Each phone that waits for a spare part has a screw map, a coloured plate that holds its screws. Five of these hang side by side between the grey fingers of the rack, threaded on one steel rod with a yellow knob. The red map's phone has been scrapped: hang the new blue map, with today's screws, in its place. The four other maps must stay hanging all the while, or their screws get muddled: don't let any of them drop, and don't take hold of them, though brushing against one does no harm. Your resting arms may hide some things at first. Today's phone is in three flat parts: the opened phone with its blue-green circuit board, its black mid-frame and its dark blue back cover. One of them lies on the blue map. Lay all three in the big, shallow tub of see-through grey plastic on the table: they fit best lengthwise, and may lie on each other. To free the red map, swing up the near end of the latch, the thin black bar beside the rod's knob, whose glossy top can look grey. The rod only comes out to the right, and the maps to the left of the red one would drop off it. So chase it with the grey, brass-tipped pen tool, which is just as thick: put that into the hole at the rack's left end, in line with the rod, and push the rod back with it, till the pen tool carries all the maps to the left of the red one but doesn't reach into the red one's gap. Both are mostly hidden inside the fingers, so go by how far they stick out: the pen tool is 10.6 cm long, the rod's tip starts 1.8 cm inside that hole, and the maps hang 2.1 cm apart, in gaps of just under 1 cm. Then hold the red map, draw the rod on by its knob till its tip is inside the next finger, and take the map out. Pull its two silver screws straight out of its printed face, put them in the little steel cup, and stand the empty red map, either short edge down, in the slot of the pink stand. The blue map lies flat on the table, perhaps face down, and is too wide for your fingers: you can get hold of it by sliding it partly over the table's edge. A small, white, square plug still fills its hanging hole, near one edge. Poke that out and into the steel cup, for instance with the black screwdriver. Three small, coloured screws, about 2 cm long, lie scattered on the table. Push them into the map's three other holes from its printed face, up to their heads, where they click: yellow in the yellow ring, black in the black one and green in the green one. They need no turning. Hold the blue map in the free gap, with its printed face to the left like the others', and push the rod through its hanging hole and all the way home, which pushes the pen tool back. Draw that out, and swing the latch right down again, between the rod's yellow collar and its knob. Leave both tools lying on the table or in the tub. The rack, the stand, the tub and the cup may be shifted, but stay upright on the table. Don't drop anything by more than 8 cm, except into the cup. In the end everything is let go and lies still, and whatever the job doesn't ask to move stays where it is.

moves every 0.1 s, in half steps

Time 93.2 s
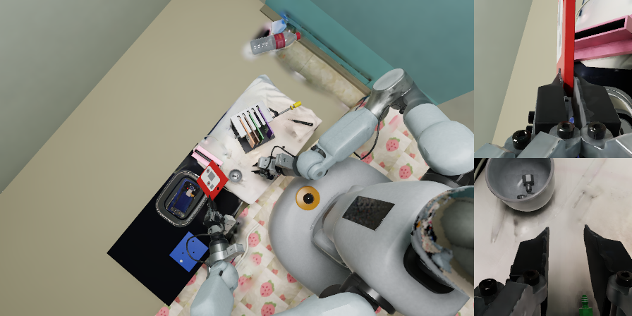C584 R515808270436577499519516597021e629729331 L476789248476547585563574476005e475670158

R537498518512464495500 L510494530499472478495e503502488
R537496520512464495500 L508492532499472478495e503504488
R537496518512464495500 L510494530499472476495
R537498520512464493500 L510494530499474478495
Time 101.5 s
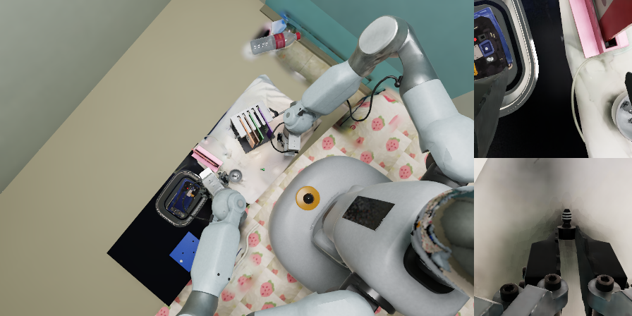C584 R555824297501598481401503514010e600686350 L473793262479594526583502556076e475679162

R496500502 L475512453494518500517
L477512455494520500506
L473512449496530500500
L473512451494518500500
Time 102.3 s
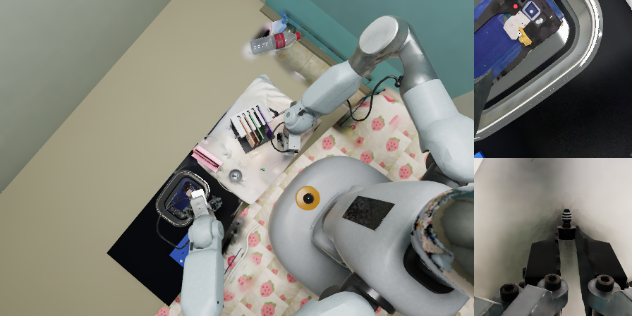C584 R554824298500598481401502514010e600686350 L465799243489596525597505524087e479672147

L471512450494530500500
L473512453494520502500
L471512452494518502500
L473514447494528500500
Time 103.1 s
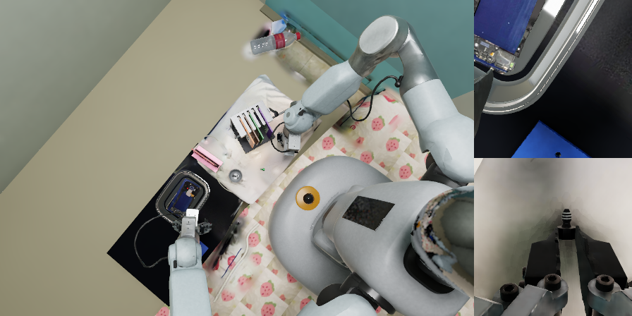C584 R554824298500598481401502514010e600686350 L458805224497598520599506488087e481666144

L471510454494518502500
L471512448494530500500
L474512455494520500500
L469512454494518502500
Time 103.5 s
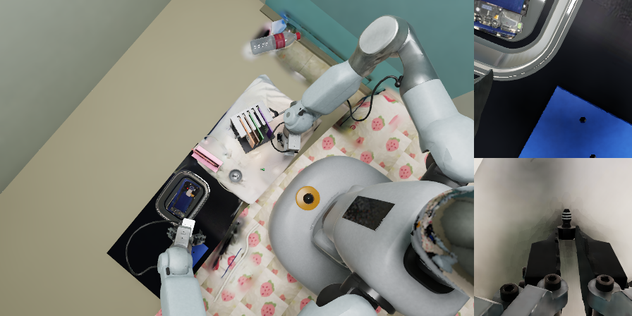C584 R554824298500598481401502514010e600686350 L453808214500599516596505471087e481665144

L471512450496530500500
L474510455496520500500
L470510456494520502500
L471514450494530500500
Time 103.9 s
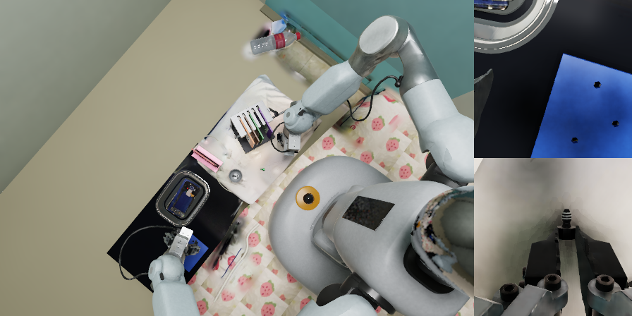C584 R554824298500598481401502514010e600686350 L449810205503599513588504454087e481665145

L474510455494520500500e500508500
L473512453494520502500e500510498
L473516447494528500500
L477514455494518500500
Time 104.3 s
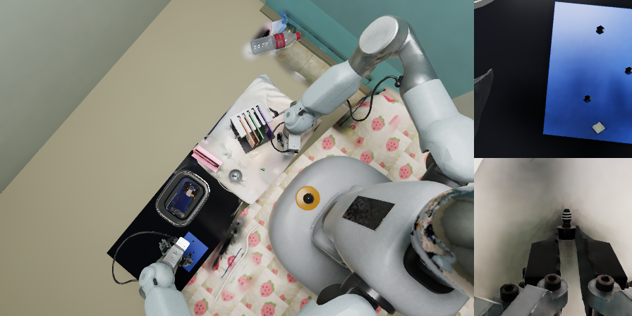C584 R554824298500598481401502514010e600686350 L445813194504600509579502439087e480666146

L475512453494520500500
L473516445494530500500
L475514451494520500500
L480512459494518500500
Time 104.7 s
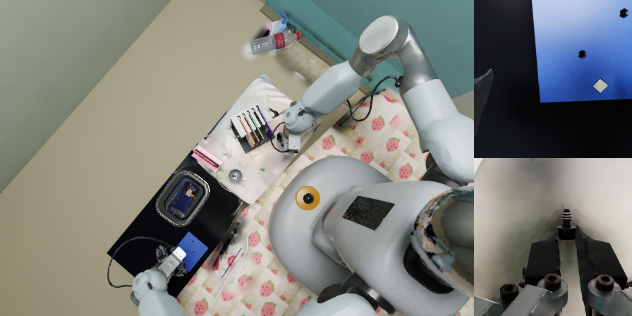C584 R554824298500598481401502514010e600686350 L441816185505600504568500427087e479667149

L480512461496522500500
L480512459494518502500e498514502
L484508467496512502500e500512498
L491512486500508500500
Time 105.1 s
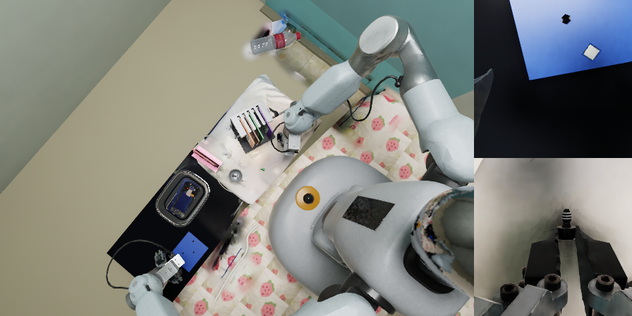C584 R554824298500598481401502514010e600686350 L438818178505600501559498419087e478669150

L493518490
L498520492498504500500
L498514494498504500500
L498512496500504500500
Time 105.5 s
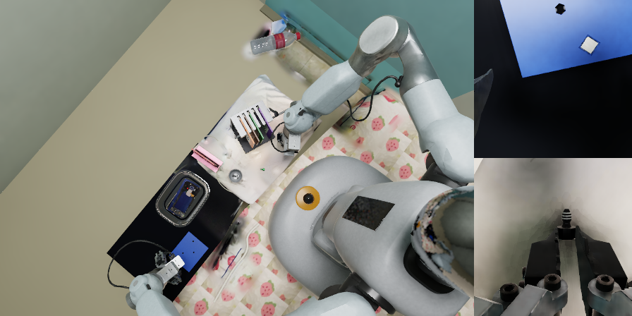C584 R554824298500598481401502514010e600686350 L437821176505600500557497418087e477671152

L498514494500504500500
L498514494
L498510498500504500500
L498506500
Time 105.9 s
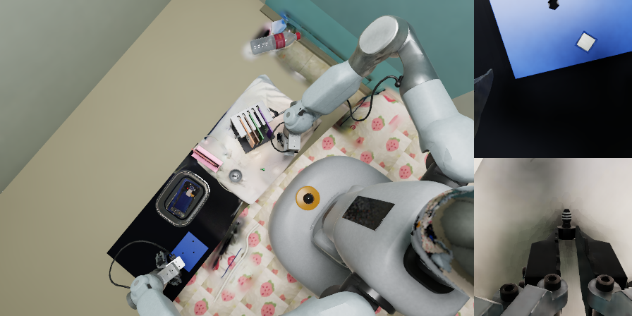C584 R554824298500598481401502514010e600686350 L437824175505600500555497417087e477673154

hold
hold
L500498504
L500498504
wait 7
R500494498500510500491 L500524502
R500488498500520500491 L500548502
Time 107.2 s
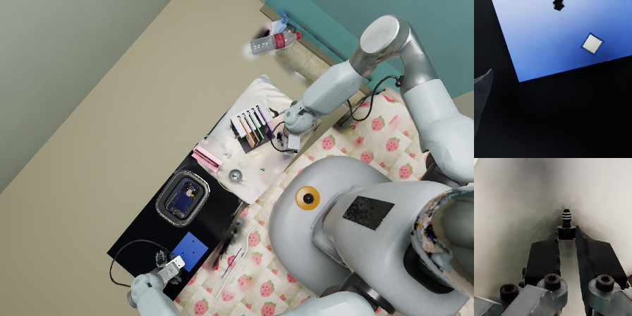C584 R554823298499598482402502518010e602686351 L437827176505600500555498416087e476675155

R504488496500530500491 L504542498
R506494494498536498491 L502522494
R508498492498538498491 L498506498
R504498494500538500491 L500504500
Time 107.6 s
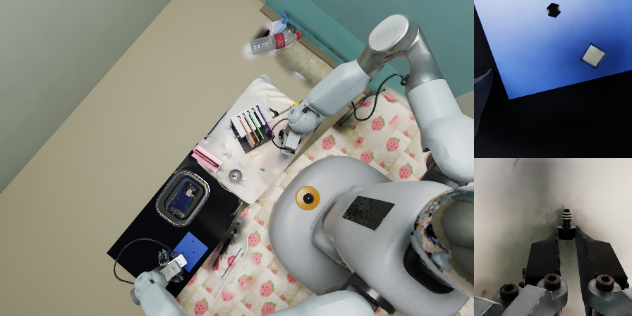C584 R554822298494598483410502543010e609689351 L438831176505600500554497416087e476678157

R506498492498540500491 L506502500
R505500490498540500491 L514502499498496500500
R506500492498538500491 L528500492498484500500
R505500490498538500491e522514499 L535500488500474500500
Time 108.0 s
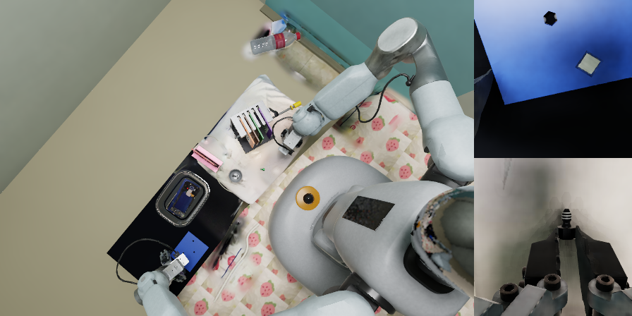C584 R553822296489598485426502568010e616694351 L440831175504600500561497421087e476677155

R504500494500538500491e510506499 L543502486500470498500
R506502494500536498491 L544500492500470498500
R508508494498528498491 L542498498502470498500e520494455
R506512496500520500491 L544500498502470498500e522496455
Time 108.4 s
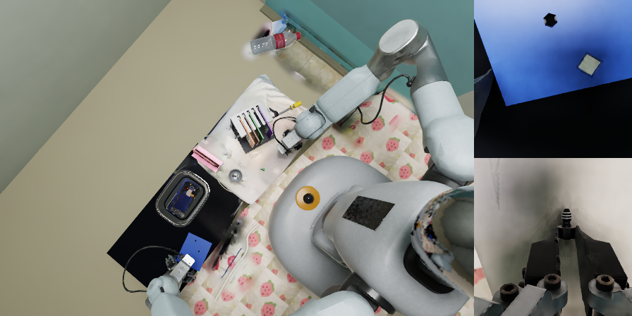C584 R553823296486598488444502583010e617695351 L448830174505600501577497436087e480675147

R506510496500510500514e480490501 L546502499500470500500
R504504496500502500514e468478504 L548502501500470500500
R502500502500498500511 L548500505502470498500
R504500502 L542500508502470498500
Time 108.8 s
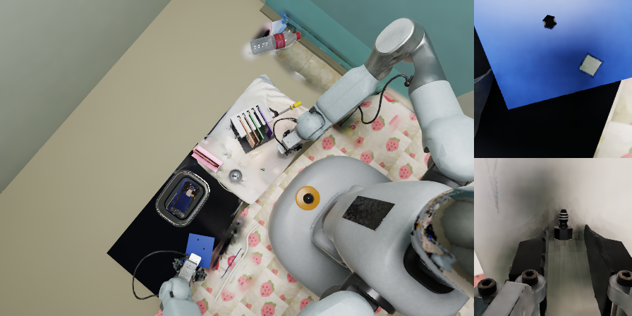C584 R553824295485598488447502585022e614693351 L456831174504600502589497454087e483674140

R504502500e472480502 L540500508500470500500
R504502500e462474502 L544502508500472500500
R502500504 L545502510500474498500
R504500502 L539502510500478498500
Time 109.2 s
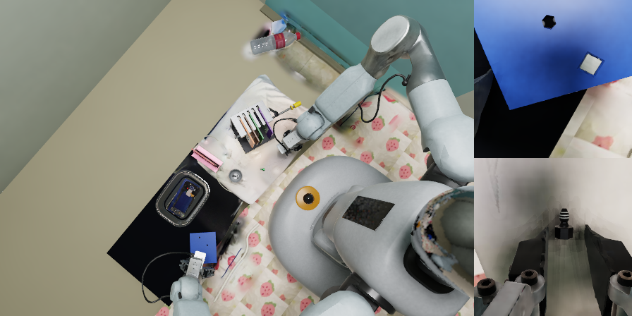C584 R553824295485598488447502585022e610689352 L463831176503600503596498472087e486674137

Re468480500 L529500508500482498500
Re460474498 L520502503500490498500
R502500504 L514502501500490500500
R506502502 L514502501500488500500
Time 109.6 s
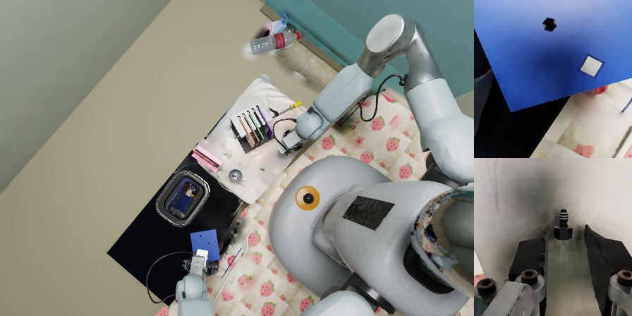C584 R553824295485598488447502585022e605686351 L466831178503600504598498481087e486674135

R504502500e470482496 L518500503500488498500
Re460476494 L518500503500488498500
R502500504 L518502503500488500500
R504500504 L514502501498492500500
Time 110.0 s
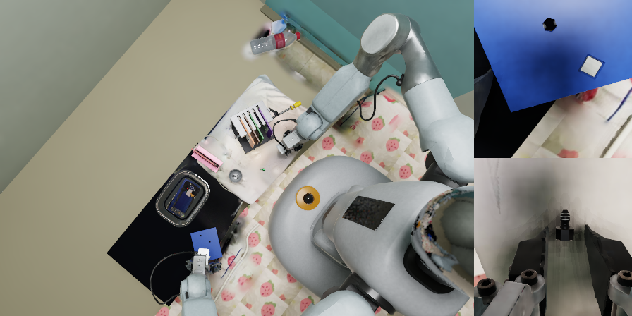C584 R553824295485598488447503584022e600683351 L469831179503600504599497489087e487674134

L510502497
Re482490497 L504500498
Re482492497
hold
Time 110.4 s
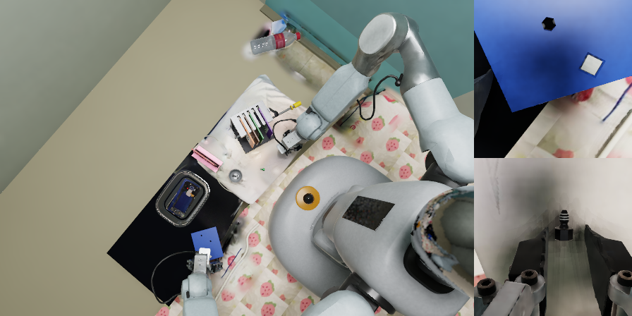C584 R553824295485598488447503585022e599682350 L469831179503600504599497489087e487674134

R504502500
R504502500
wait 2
L498500492
L493498488
Re478488495 L493474490506492492460
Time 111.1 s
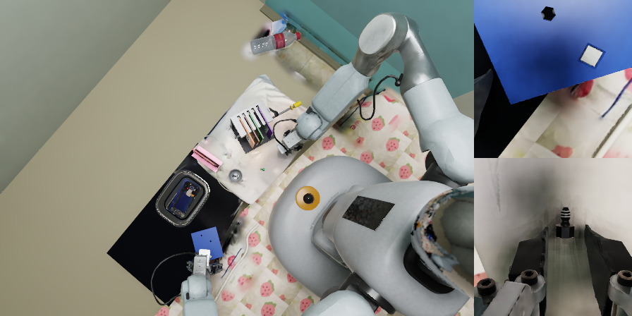C584 R553824295485598487447503585022e598681350 L470830178505600504599495491084e488674133

Re472484494 L496452496509482485460
L492462498511474481460
L494480502513474479468
R500496502 L492490496513472479480
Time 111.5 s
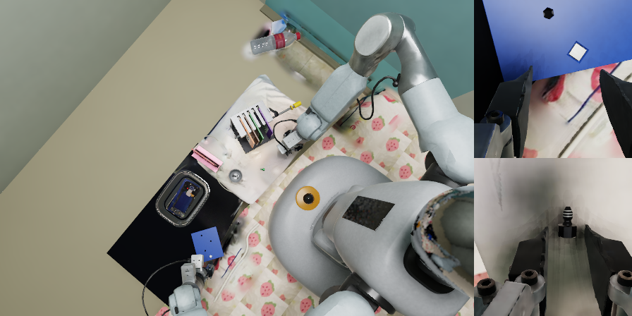C584 R553824295485598488446503584022e595679350 L470823179518597515598480507036e491672129

R498492500e482484495 L496494492511470479489
R500490498e478480495 L498498492511470479500
R502492498 L498498496513472481500
R504492500 L498500492513470483500
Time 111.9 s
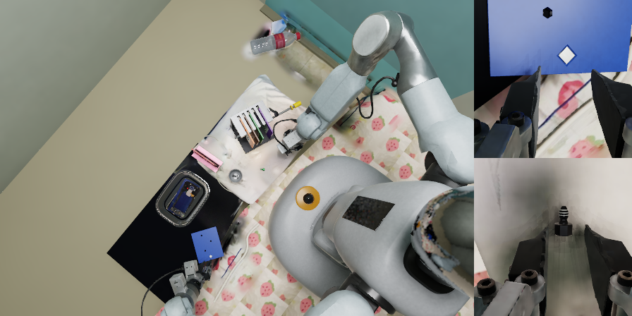C584 R553823295485598488447502584022e593677349 L471821179528591529590464525030e491673130

R502490500496500504500 L500500492513468483500
R502490500492500508500 L504502492511470483500
R508490502493500510500 L504502492511470485500
R508490502493500510500 L504504494513468487500e508518494
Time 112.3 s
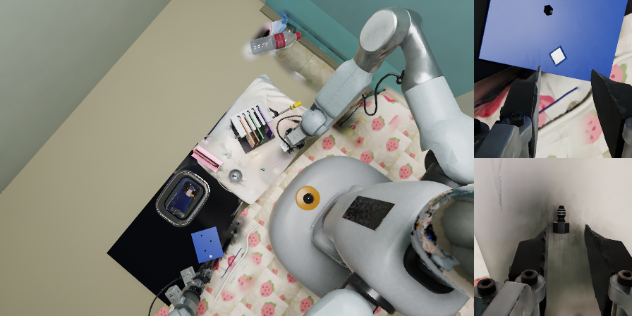C584 R553821296479596484446503584022e597675351 L471821179530584545577451541030e491676130

R508490500491498511500 L508506492515468489500e510520491
R508492502491498511500 L508506492515466489500
R508494502493500510500 L509506489515466489500
R508496502493500510500 L512508493516468491500
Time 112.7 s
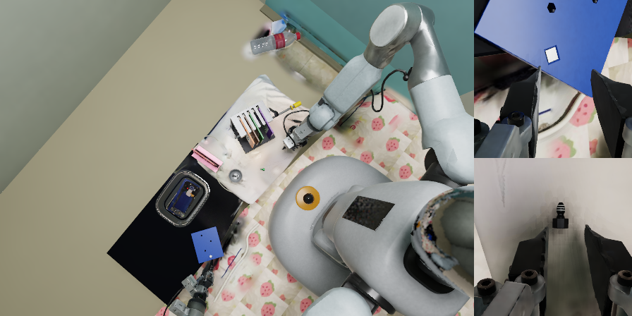C584 R554819296471593478445503584022e604674353 L472821179523575562560439552030e492680129

R508496500491500511500 L516510493516468493500
R510498501490500509500 L516510495518468493500
R508498506491500511500 L518510493518470493500
R506498506493500510500 L518510495518470495500
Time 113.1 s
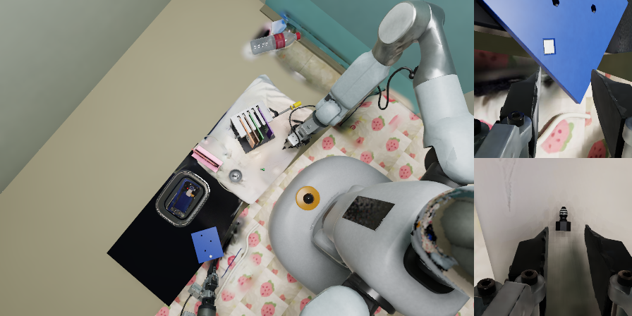C584 R555818296464589471444504583022e610675354 L474821178509565575544429555030e493686130

R510500505493500510500 L518510495520468497500
R508498504491500511500 L522510497520470497500
R510500505491500511500 L524512495520470497500
R508498506493500510500 L520510497522470497500
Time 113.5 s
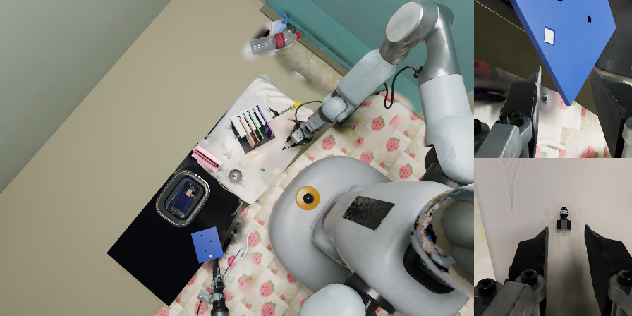C584 R556817297456583466444504582022e615676354 L476822177491552585530420552030e495695130

R508498506493500510500 L522510497522470497500
R508500506494500508500 L516508497516478499500e537544484
R508502506496500504500 L516506499512484499500e537530480
R506500502496500504500 L504502498512484499500
